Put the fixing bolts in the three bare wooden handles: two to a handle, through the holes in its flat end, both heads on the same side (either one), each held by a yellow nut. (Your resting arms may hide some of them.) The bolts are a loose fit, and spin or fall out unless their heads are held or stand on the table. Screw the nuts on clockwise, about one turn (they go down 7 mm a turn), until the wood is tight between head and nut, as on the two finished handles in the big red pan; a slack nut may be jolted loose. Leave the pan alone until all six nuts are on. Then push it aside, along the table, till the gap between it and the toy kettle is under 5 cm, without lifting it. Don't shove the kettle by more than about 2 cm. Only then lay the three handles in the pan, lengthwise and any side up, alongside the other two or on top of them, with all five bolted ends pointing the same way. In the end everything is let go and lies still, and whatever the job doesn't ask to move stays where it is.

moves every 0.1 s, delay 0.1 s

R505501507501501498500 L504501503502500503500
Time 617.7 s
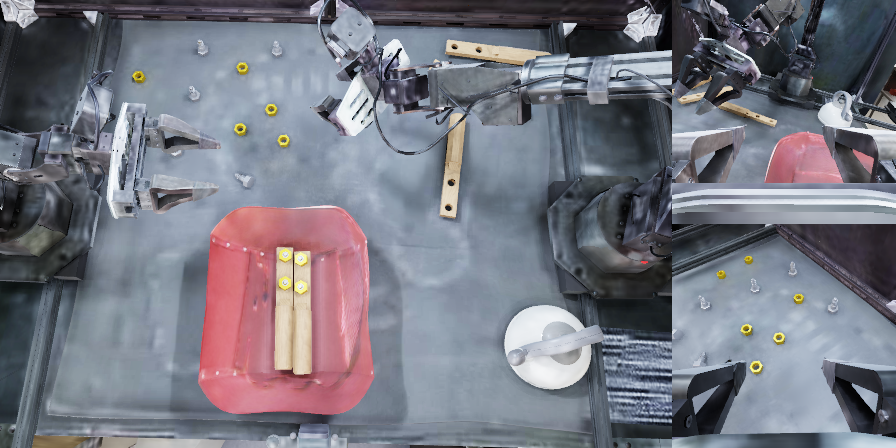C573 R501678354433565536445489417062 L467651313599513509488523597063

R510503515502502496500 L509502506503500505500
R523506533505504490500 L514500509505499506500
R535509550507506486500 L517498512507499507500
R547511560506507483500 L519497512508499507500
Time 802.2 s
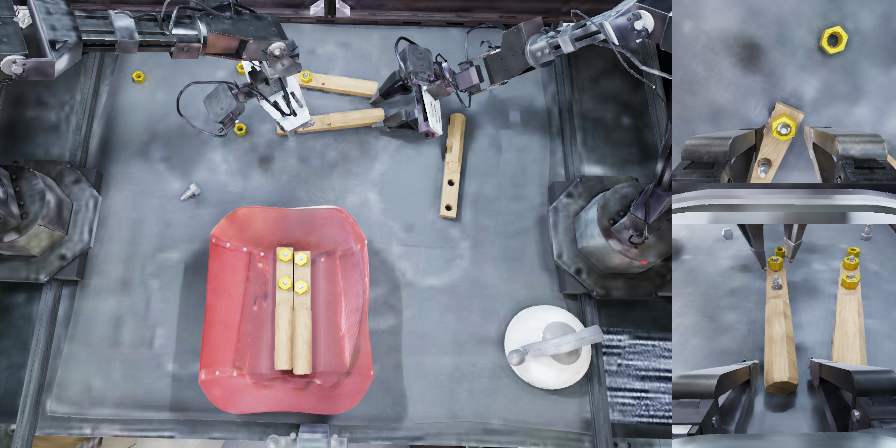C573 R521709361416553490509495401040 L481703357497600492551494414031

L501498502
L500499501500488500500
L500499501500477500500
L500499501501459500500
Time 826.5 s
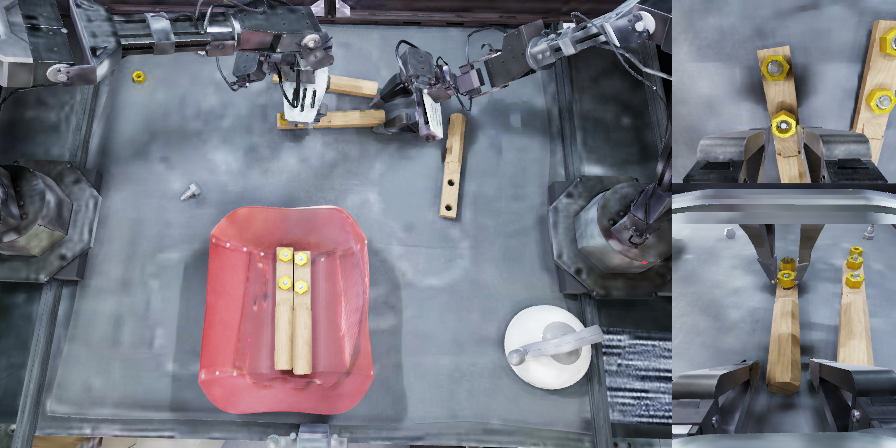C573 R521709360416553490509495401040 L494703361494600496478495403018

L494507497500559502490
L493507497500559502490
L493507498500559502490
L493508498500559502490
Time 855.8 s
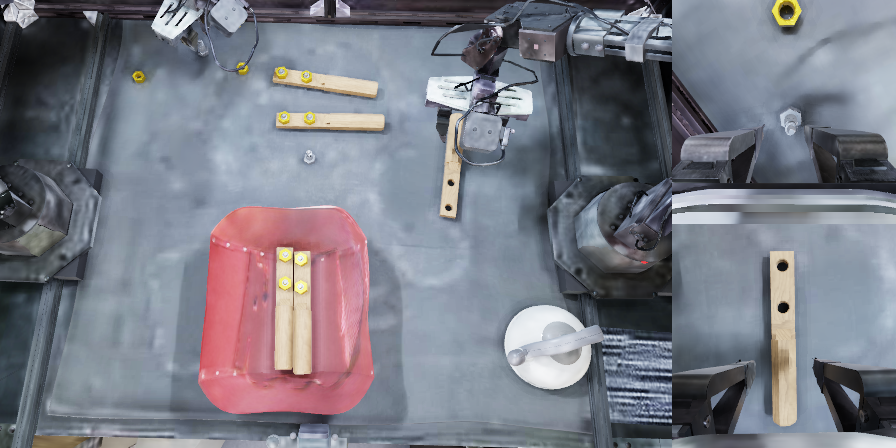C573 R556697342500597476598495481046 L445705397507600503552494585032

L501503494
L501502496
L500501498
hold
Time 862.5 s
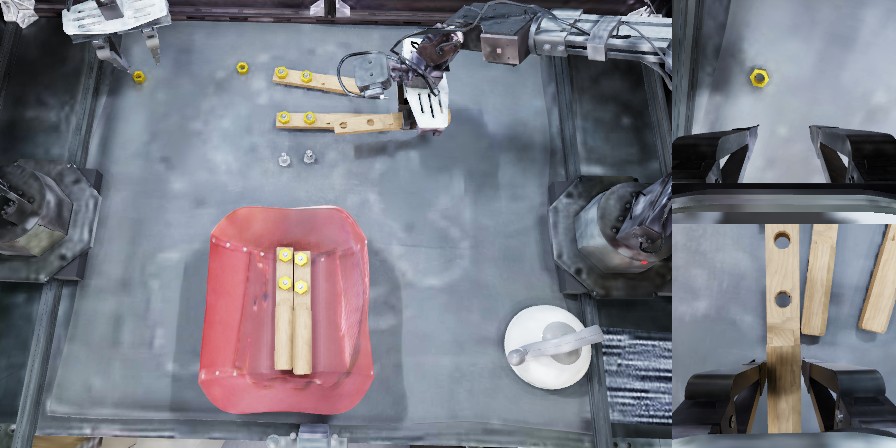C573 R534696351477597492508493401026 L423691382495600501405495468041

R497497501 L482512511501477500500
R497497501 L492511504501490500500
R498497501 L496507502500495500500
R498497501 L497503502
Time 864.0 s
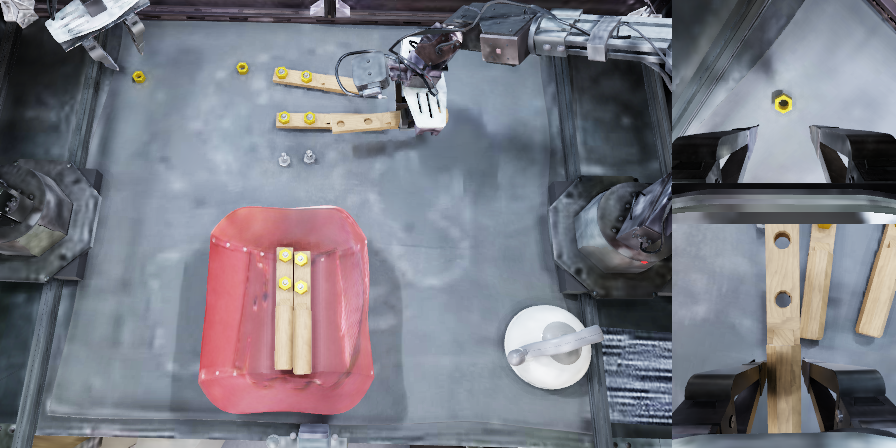C573 R532695351476597493507494400026 L416694386495600500419496441041

R474504490 L500528499
R468508488 L500538498
R466510486 L499534498
R466510486 L500526499
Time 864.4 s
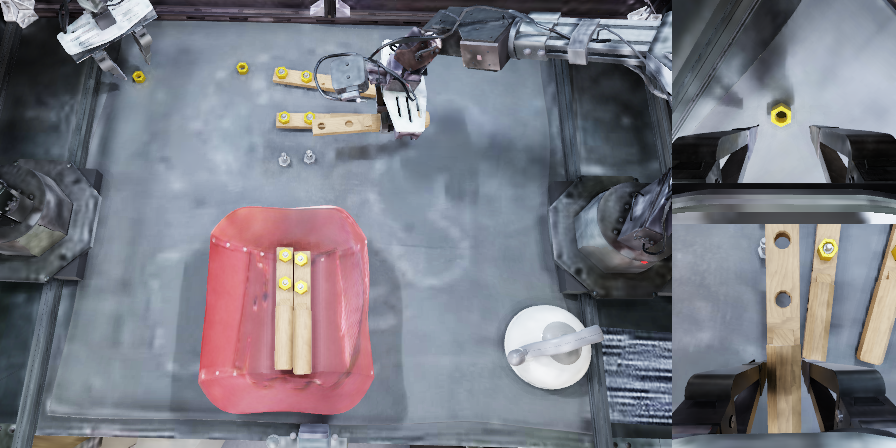C573 R523694349475597493507495400026 L416704386495600501419496441041

R466510487 L499514498
R466510487 L499506498
R473514489 L499502497
R481517491 L499501497
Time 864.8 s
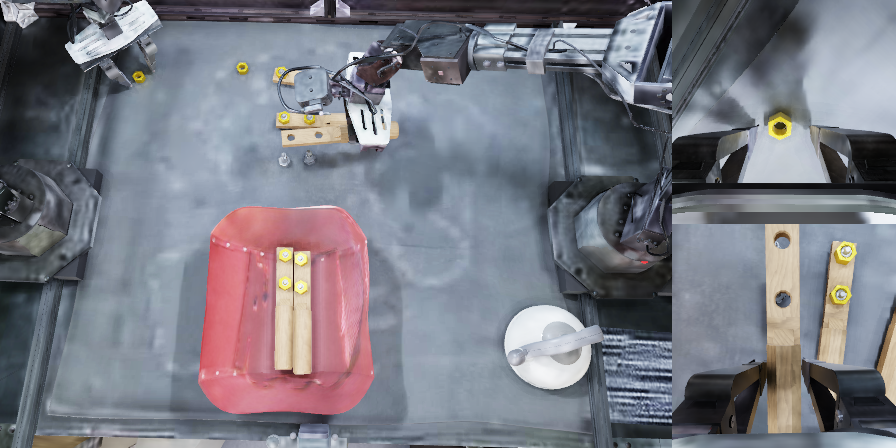C573 R511696345475597493507495400026 L416708387495600501419496441041

R491518496 L499501497
R496517498
R499511499
R500508499
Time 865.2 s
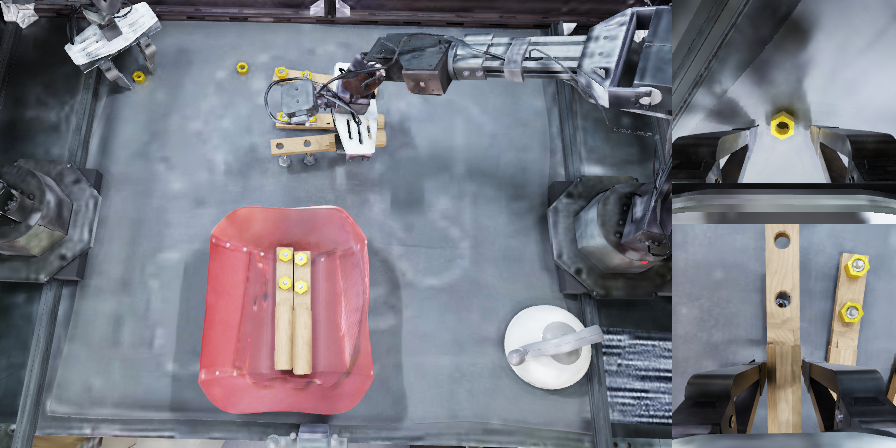C573 R507700344475597493508495400026 L416709386495600500419496441041

R501506498
R501506498
R501506498
R501506498
R501504498
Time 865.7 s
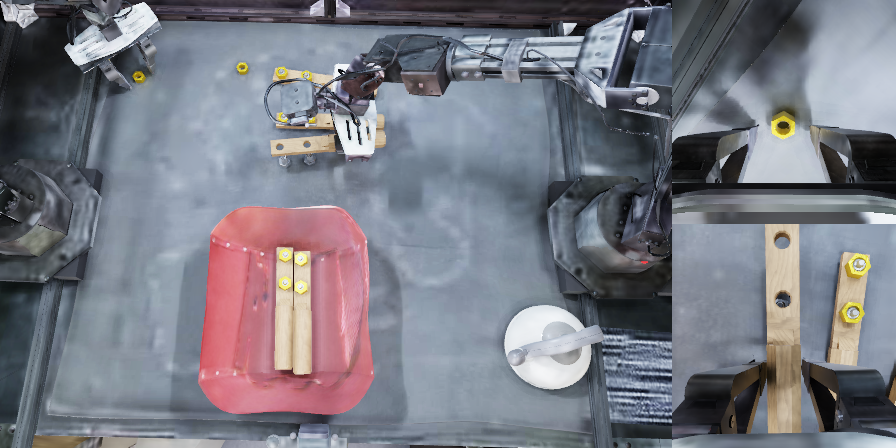C573 R507701344476597493508495400026 L416709386495600500419496441041

R500503498
R501502499
hold
hold
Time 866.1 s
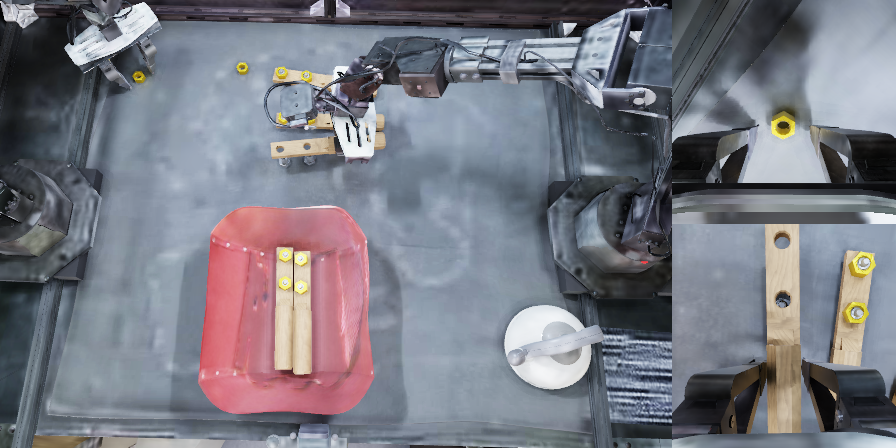C573 R507702343476597493508494400026 L416709386495600500419496441041

hold
R501503500 L500500500500500500460
R502505500500500499490 L500500500500500501460
R503508499 L500500501501500500473
R504509499499500498490 L500500501500501500483
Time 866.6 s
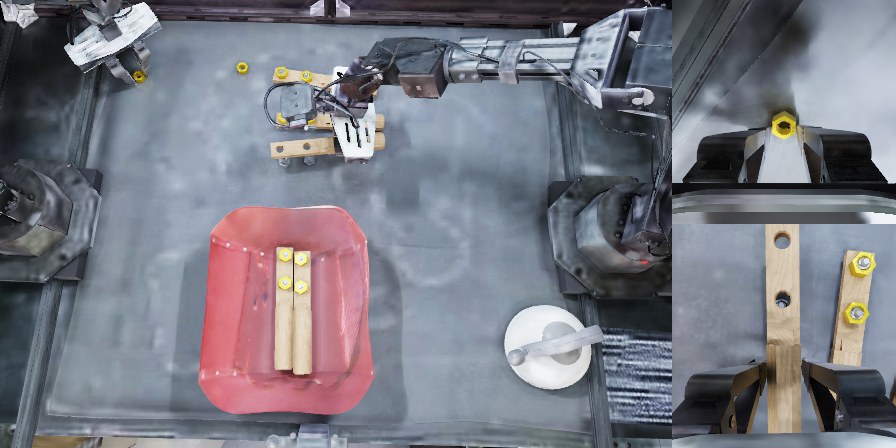C573 R507702344476597493508495400026 L416709386494600500419496441018

R504510498 L501500500500501500483
R504510499499500497490 L501500499500500500483
R504509499 L500492500
R504508499 L500484500
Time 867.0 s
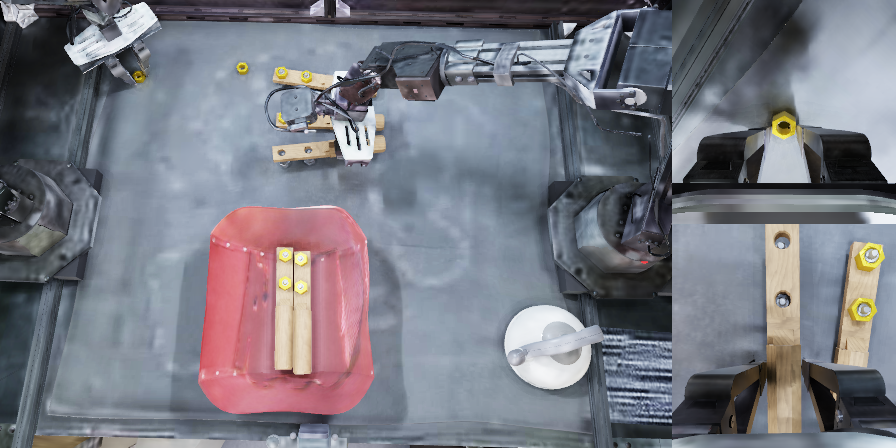C573 R508705343478597492508494400026 L416709386494600500419496441018

R503505499 L510468495500502500490
R503503500 L521456491
R502503499 L543465481502505499490
R503503500 L558481471502507499490
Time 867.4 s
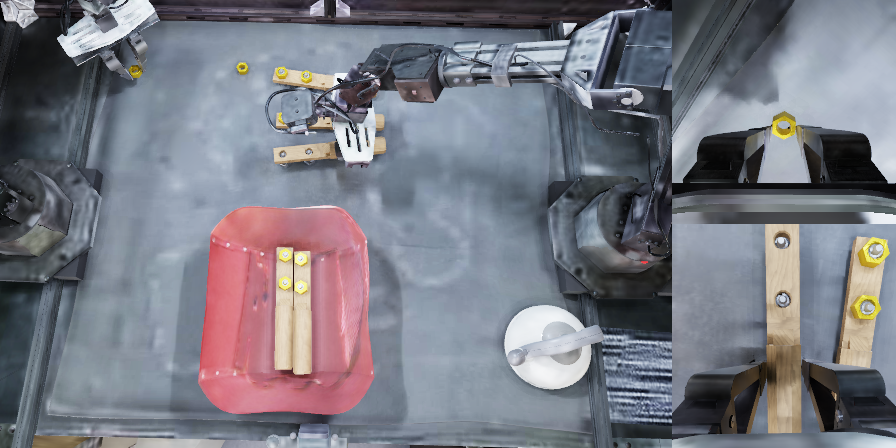C573 R508706343478597492508493400026 L419699382494600499419494442018

R502502499 L567493465501509499490
R502502499 L568495464501509499490
R502502499 L567497464501509500490
R502502500 L567499463501509500490
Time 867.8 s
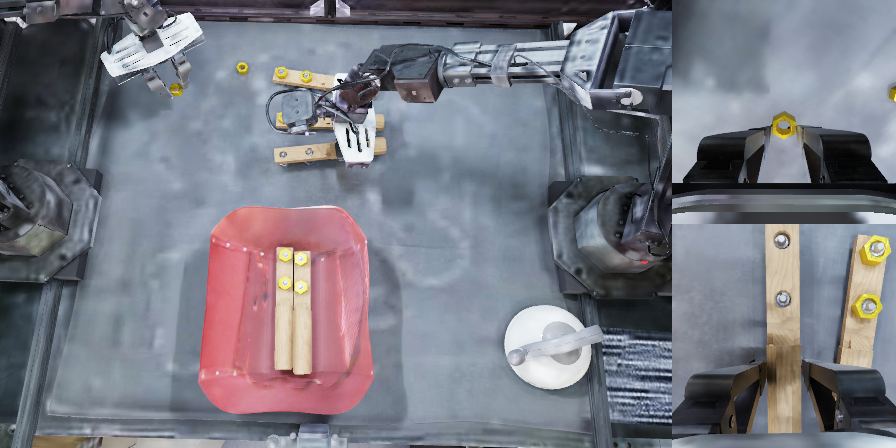C573 R508706343478597492508493401026 L441696369494600501414495450018

L564500464500508500490
L561499466500508500490
L546499475500506500490
L534500482500504500490
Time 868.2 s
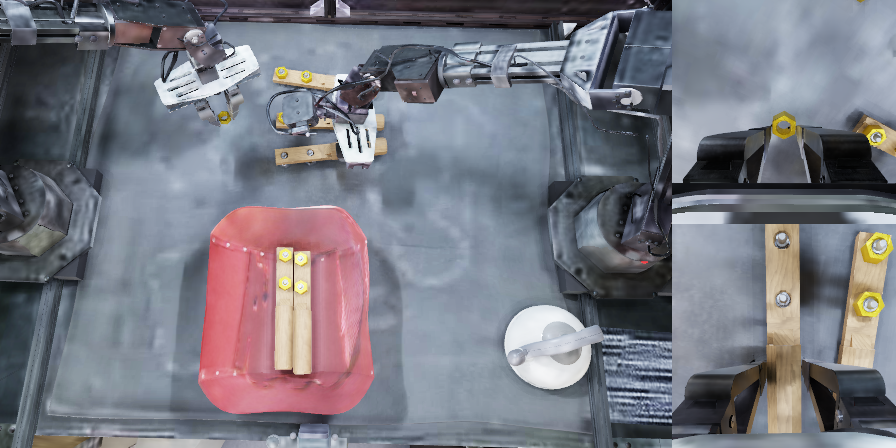C573 R509707343479597492508493401026 L461696356494600501409495459018

L519499493
L510499498
L505499501
L505499501
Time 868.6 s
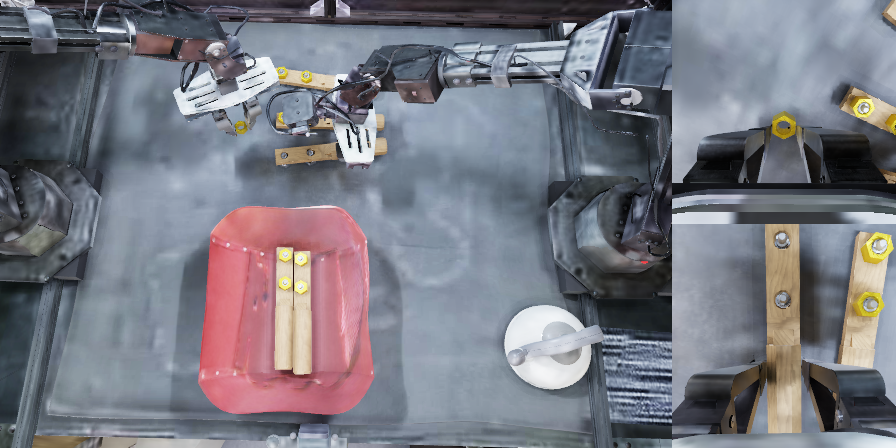C573 R509707343479597492508493401026 L467696352494600501408494461018

L505499501
L504500501
L503500500
L502499500
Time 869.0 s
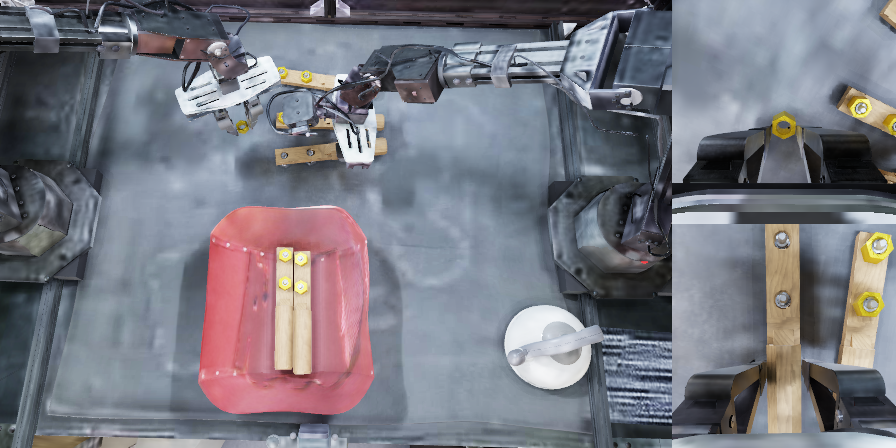C573 R509707343479597492508493401026 L467696353494600501408495460018

hold
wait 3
R500503500
R500506499500500501490
R500509499499500502490
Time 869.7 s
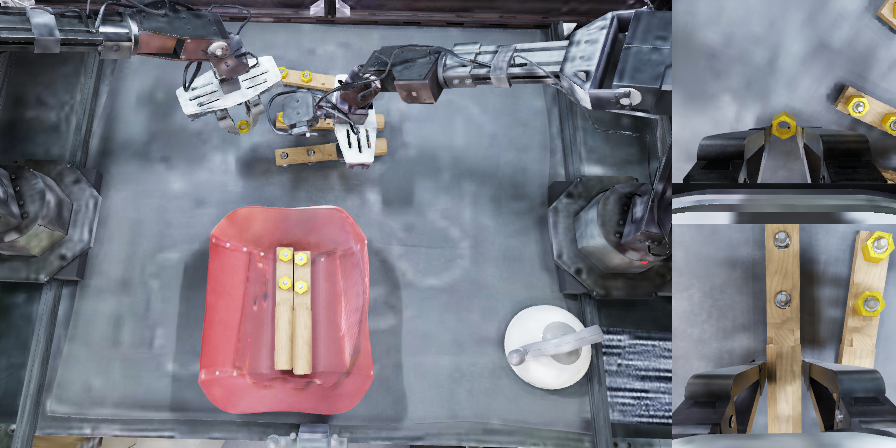C573 R509707343479597492507493401026 L468696352494600501408495461018

R500509500499499503490
R500506501
R500502502
R501501503500501500521
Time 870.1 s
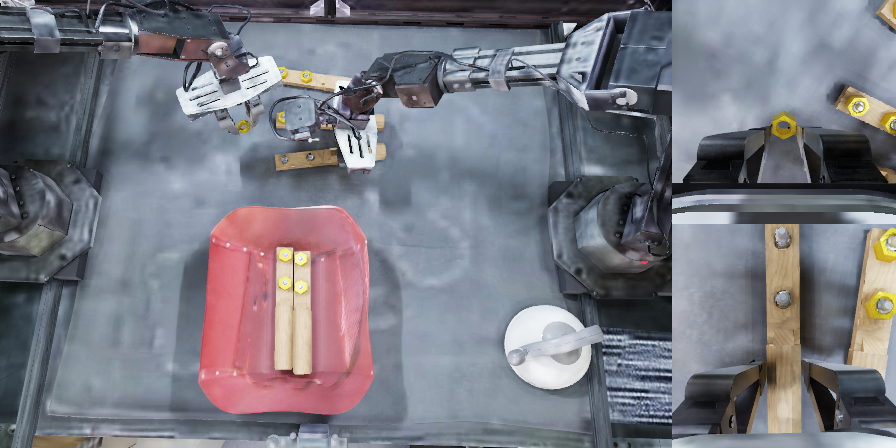C573 R508710342477597491509493401026 L468696352494600501408495461018

R501501503500501500521
R500500503500501500518
R501500503
R501500503
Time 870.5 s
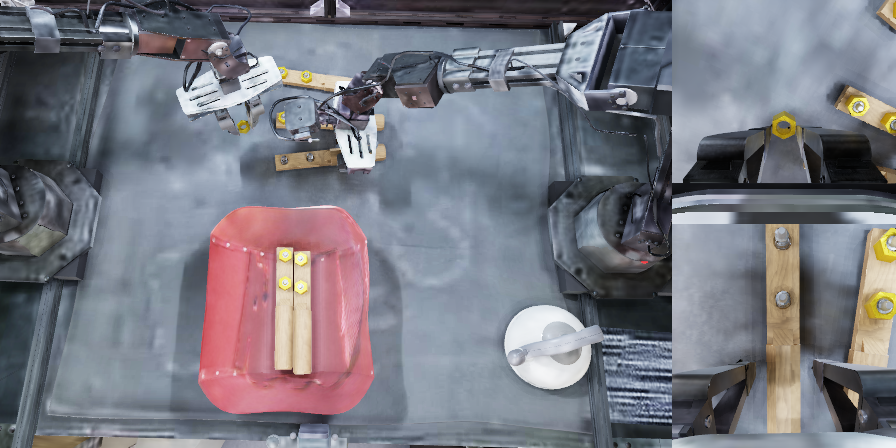C573 R508710342476597491509493401046 L468696352494600501408495461018

R501500503
R501500503
R500500502
hold
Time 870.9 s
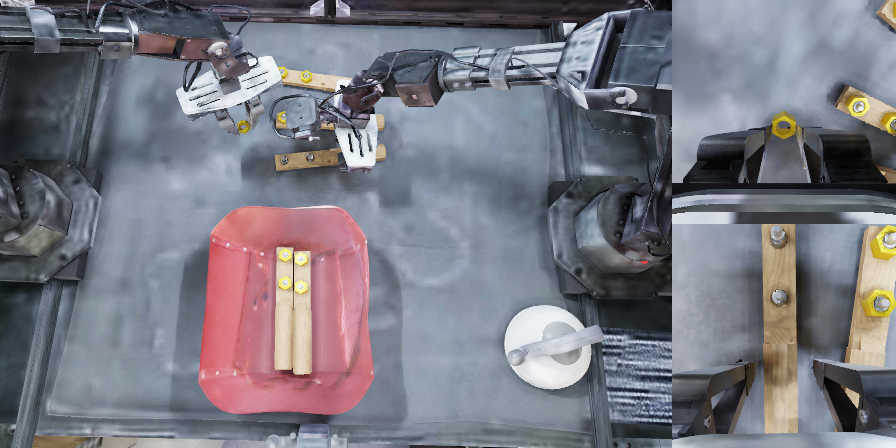C573 R509710343477597491508493401046 L468696352494600501408495461018

R503499500500500507500 L507497497
R507498501499500514500 L514494494
R512495503499501522500 L530491487
R515492505498503527500 L542490482
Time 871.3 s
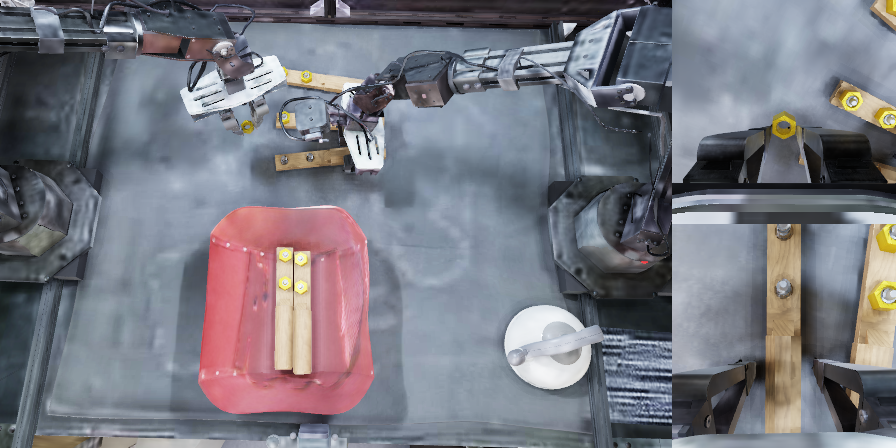C573 R510712342468594489511493401046 L471694351494600501409495460018

R513491503497504525500 L533500485
R512493505497506520500 L517504491
R512495503495506519500 L507511499
R509494503496505516500 L504508501
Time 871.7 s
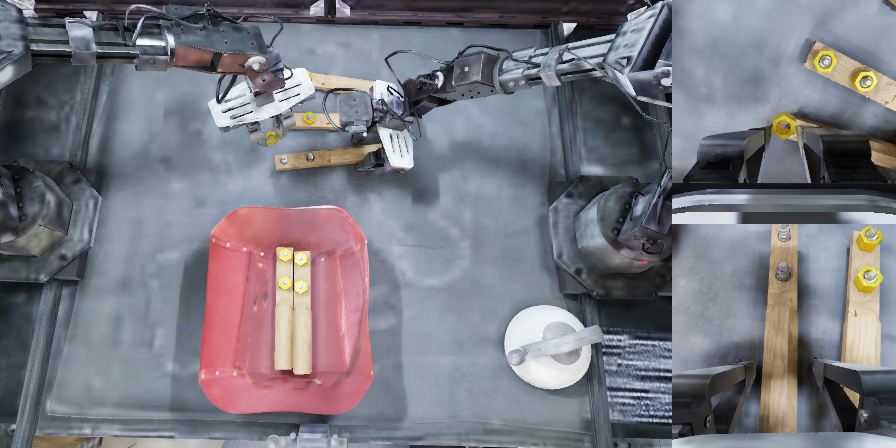C573 R515711343444582489514496401046 L480695346493600501408494461018

R512494503495506520500 L503504500
R515493502495505525500
R515493502495505525500
R514496503494505522500
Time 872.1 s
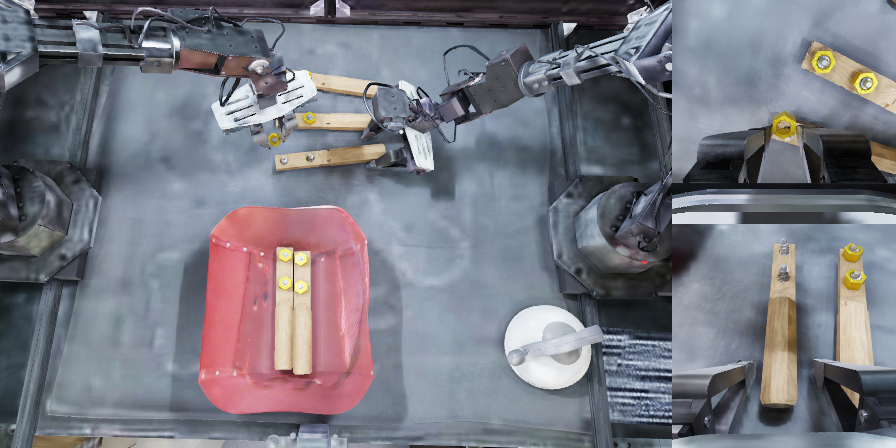C573 R518709344426566488514498401046 L481696346493600501408494461018

R509499500495503513493
R505501497496502506493
R503502496
R502502496
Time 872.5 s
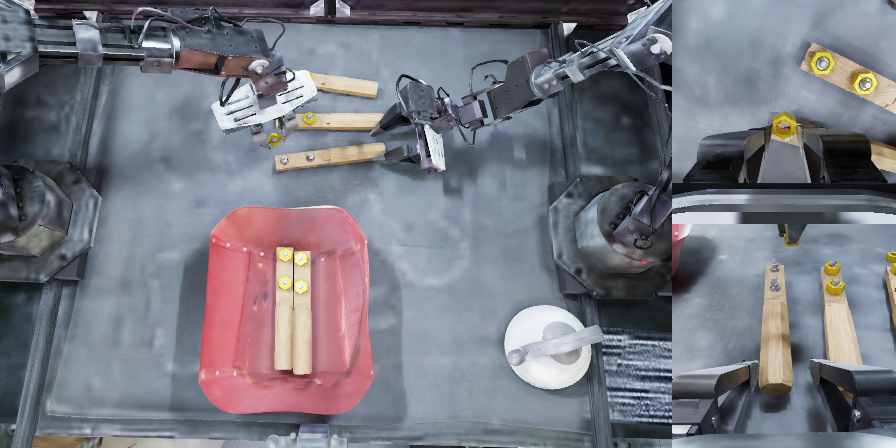C573 R521708345416553489511497401040 L481696346494600501408494461018

R502503495
R502503496
R502502497
R501501498
